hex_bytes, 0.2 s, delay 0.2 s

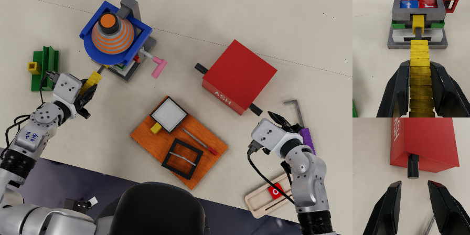R 209 830 193, -31 62 72, 55 -50 67, 31. L -211 852 288, 46 50 74, 84 2 -54, 20. Camera 911, 0 97 23, 100 0 0

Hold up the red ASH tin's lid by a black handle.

8008008008008008009B07D98017B7800800800ED3
